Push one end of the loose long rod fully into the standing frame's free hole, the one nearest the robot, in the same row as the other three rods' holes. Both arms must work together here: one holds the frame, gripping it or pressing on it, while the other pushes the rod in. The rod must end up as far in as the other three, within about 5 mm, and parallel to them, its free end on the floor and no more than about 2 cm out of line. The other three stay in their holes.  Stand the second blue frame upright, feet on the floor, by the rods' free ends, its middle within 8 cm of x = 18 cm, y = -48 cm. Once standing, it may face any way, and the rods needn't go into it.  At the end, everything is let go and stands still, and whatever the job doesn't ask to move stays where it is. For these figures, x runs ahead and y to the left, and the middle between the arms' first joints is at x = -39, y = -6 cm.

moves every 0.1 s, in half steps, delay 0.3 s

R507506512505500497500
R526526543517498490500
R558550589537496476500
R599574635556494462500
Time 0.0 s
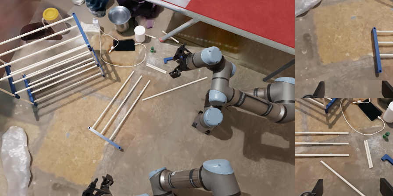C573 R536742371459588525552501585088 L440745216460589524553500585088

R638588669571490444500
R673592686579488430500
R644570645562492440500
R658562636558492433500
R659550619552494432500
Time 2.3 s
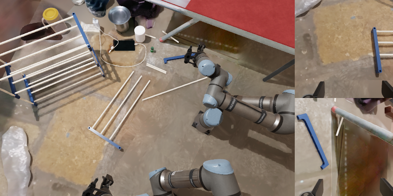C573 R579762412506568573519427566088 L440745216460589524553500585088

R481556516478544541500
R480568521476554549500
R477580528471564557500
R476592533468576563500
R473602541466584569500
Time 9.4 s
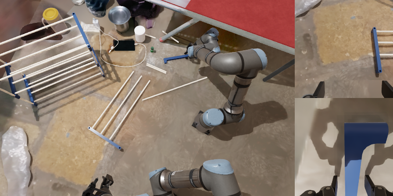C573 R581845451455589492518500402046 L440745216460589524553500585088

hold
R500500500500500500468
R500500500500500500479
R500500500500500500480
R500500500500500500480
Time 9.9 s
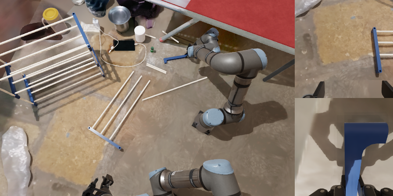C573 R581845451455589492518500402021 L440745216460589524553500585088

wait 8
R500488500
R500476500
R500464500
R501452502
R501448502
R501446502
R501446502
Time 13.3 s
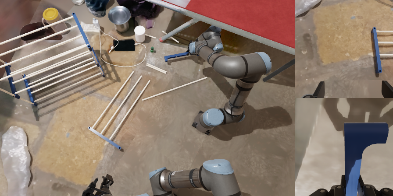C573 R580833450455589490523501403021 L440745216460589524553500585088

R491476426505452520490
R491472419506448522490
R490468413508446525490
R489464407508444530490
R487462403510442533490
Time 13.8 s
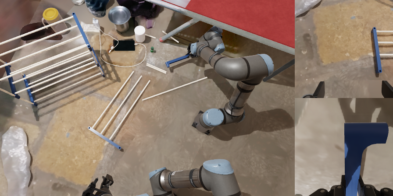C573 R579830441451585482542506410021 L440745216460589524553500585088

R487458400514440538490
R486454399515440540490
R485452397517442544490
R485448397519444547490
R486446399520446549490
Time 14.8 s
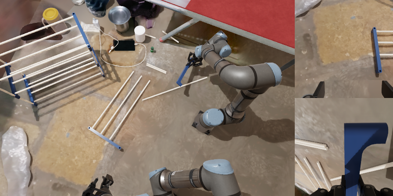C573 R576817411436566461576544451021 L440745216460589524553500585088

R487444419526466552490
R487446424528470551490
R487448431527474549490
R488452437527476545490
R490454443525480541490
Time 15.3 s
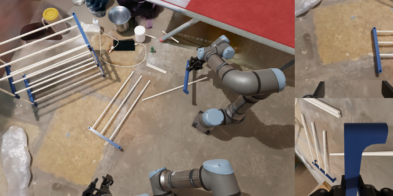C573 R573808399429554454568569475021 L440745216460589524553500585088

R489458451522484538490
R491464457522486533490
R492468463520490530490
R493474469517492525490
R495478475512494521490
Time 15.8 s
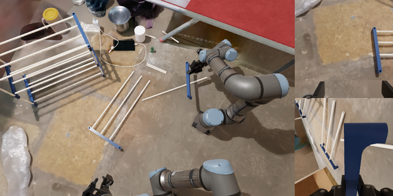C573 R572802390423543453553585492021 L440745216460589524553500585088

R496484481508496514490
R497490488505496509490
R498494492
R500498496
hold
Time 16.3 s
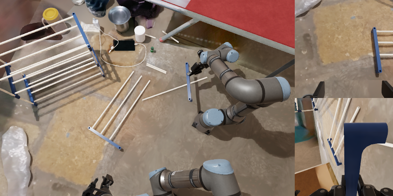C573 R571798386421538453543590500021 L440745216460589524553500585088

hold
hold
L498500504
L493500516502504499500
L486498536503508498500
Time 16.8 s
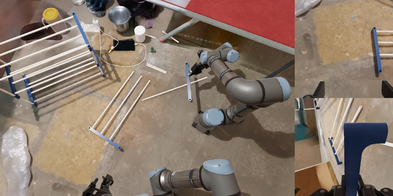C573 R571798386421538452542591501021 L440745216460589524553500585088

L478498562506514499500
L472498594508518498500
L468500626510524497500
L469502660511528496500
L474508695513534495500
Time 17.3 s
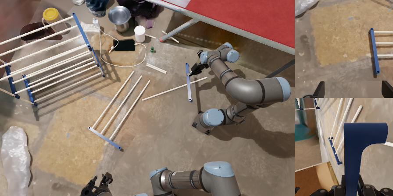C573 R571798385421538452542591501021 L438745221462588527556499583088

L488514730515538494500
L508524765515542491500
L513522713512534493500
L538530736511536491500
L566540761512538488500
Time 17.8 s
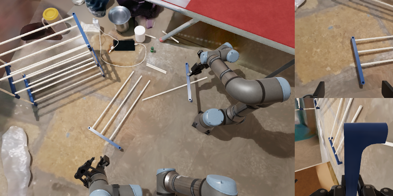C573 R571798386421538452542591501021 L434746248470587539569492572088

L560534711508530490500
L594546744509534488500
L634558769510538485500
L616548719507532489500
L661562744508536486500
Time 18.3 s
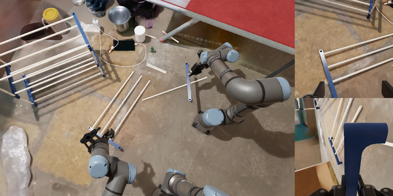C573 R571798386421538452542591501021 L441751284482586548580484558088

L627548678506526490500
L674562703506532487500
L637548651503524489500
L693564681503530486500
L652550635501522490500
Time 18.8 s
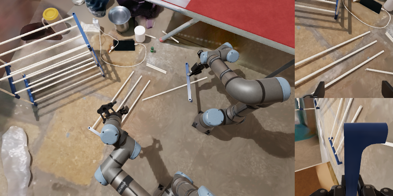C573 R571798386421538452542591501021 L461760317497585553587477543088

L711568659502528487500
L666554618501522490500
L722572635502528487500
L673556600501522490500
L727572612500526488500
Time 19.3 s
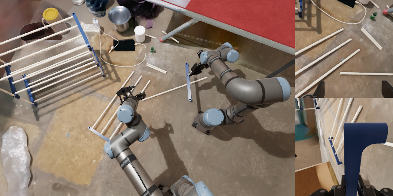C573 R571798386421538452542591501021 L487768341509584554591471530088

L768584611499530487500
L723570586500524488500
L751578579497526488500
L759580565497526488500
L706564545498520489500
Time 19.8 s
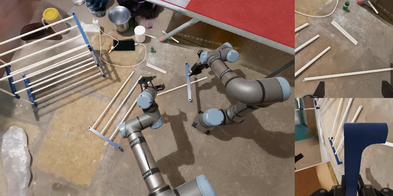C573 R571798386421538452542591501021 L520779358522583551592465517088

L710566536497520490500
L695562523498518492500
L680556517498518492500
L643546510499514494500
L596530506500510496500
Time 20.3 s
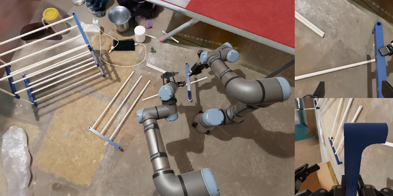C573 R571798386421538452542591501021 L553789366532582547591460507088

L558518503499506498500
L532510502
L515506502
L508502502
hold
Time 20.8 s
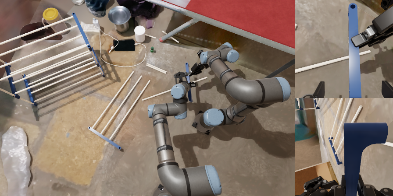C573 R571798386421538452542591501021 L570795367537582545591458502088

hold
hold
hold
hold
hold
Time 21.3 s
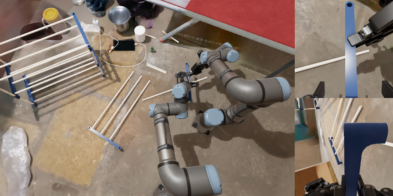C573 R571798386421538452542591501021 L571795367537582544591458502088

L499504503500500500460
L500506504500500500460
L501508506502500499460
L502508508
L504508507502500499466
L504508507500500500481
L505508504500500500493
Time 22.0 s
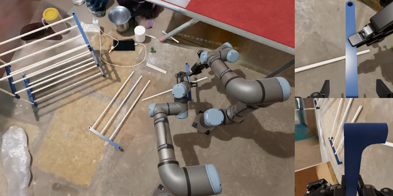C573 R571798386421538452542591501021 L571796368537582545591458502059

L503508505500502500493
L503506505
L503506505
L503506505
L504506507
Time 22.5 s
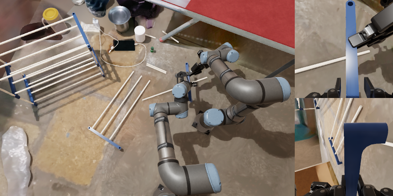C573 R571798386421538452542591501021 L572797369537582544591458502040

L504506507
L504506507
L503504505
L505504504
L505504504
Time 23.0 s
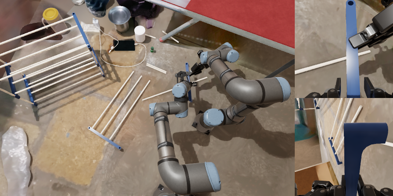C573 R571798386421538452542591501021 L572798369537582544591458502040

L504502502
L502502503
hold
hold
hold
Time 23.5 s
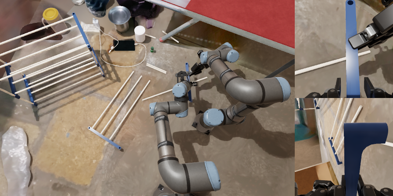C573 R571798386421538452542591501021 L572799370537582544591458501040

L500500500502500499460
L500500500502500499460
L500500500500500500460
hold
L499502498500500500473
L499502498500500500480
L499502498500500500480
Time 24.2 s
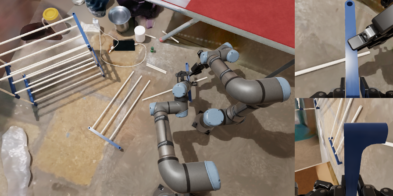C573 R571798386421538452542591501021 L573799370537581545591458501021

L499502498500500500480
hold
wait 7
R501498502500502500526
R501498502500502500526
R509494507500502500526
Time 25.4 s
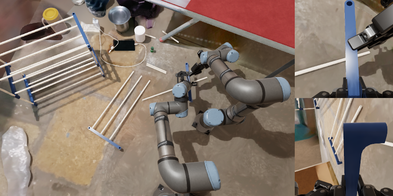C573 R571798385421538452542591501021 L573799370537581545591458501021

R516490511500500500526
R522488513500500500517
R524488513
R526490512
R524490513
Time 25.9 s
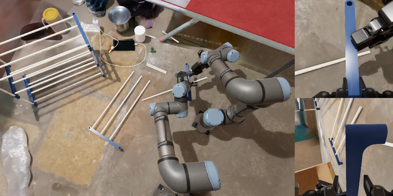C573 R572797386420538453542591501047 L573799370537581545591458501021

R523492512
R521492511
R518494510
R517494509
R516494507
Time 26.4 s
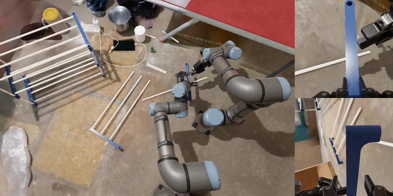C573 R575795388420538453542591501046 L573799370537581545591458501021

R513496506
R513496506
R510496506
R510496506
R509498504
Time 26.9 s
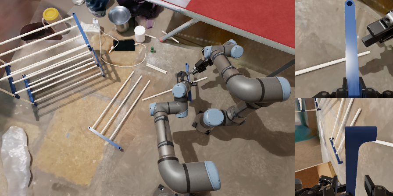C573 R578794390420538453542591501046 L573799370537581545591458501021

R509498504
R509498504
R509498504
R508498502
R508498502
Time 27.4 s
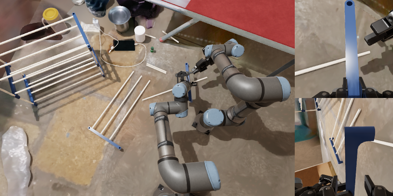C573 R579794390420538453542591501046 L573799370537581545591458501021

R508498502
R507498503
R508498505
R508498505
R507498503
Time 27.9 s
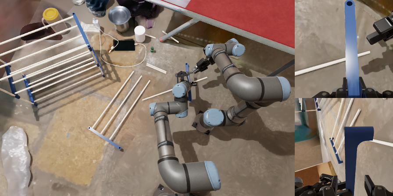C573 R580793391420538453542591501046 L573799370537581545591458501021

R505500501
hold
hold
hold
hold
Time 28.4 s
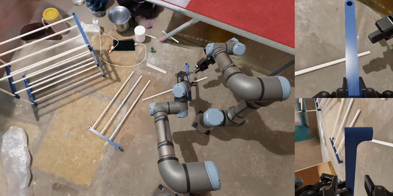C573 R581793392420538453542591501046 L573799370537581545591458501021

L494504506498496501490
L479514524493488504490
L453532551485474506490
L425554582477458512490
L397572608469440518490
L369588624465426523490
L348600632464412529490
L332606632467404534490
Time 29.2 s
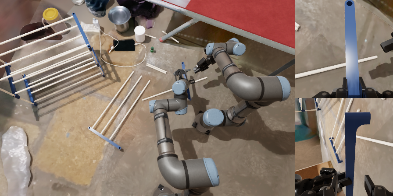C573 R581793391420538453542591501046 L566803377529585543591461515021

L325608625470400536490
L324602611477400539490
L330594594483404542490
L345582576488410542490
L364568557494422541490
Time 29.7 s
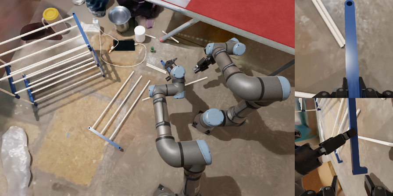C573 R581793391420538453542591501046 L542818397496594533577482562021

L390554542497436534490
L420538526499454526490
L449526516501470518490
L473516509501484509490
L486510504500492504490
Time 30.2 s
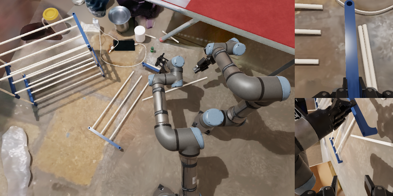C573 R581793392420538453542591501046 L521828407465592520547499588021

L495506503
L498504501
L500504500
hold
hold
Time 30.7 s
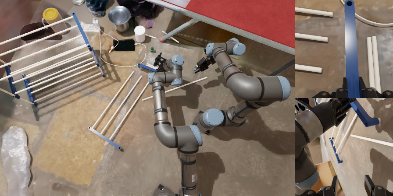C573 R581793391420538453542591501046 L517830408460590518540500592021

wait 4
L500506500
L500512500
L500518500
L500522500
L500522500
L500522500
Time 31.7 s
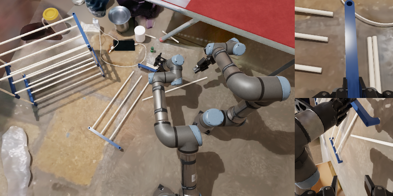C573 R581793391420538453542591501046 L517831408460590518540500592021

L500520500
L500518500
L500516500
L500514500
L500514500
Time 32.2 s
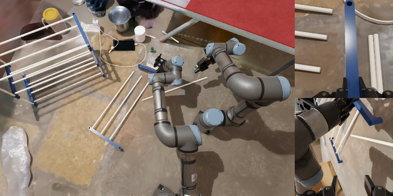C573 R581793391420538453542591501046 L517834408460590518540500592021

L500512500
L500512500
L500512500
L499510498
L499510498
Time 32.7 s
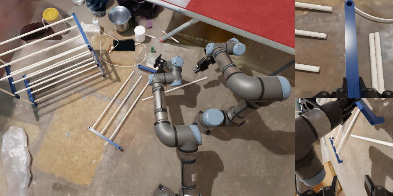C573 R581793391420538453542591501046 L517836408460590518540500592021

L499510498
L500510500
L500510500
L500510500
L500510500499500498490
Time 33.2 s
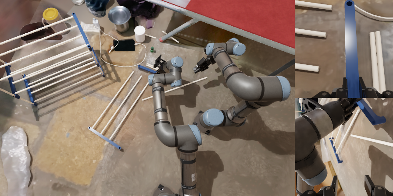C573 R581793391420538453542591501046 L517837408460590518540500592021

L500510500
L500508500
L500504500
hold
hold
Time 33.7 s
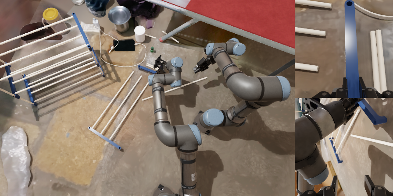C573 R581793391420538453542591501046 L517839408460590517540500592021

hold
L497498499500500500522
L497498499500500500522
L497486499500500500522
L500474500500500500522
L500462500500500500516
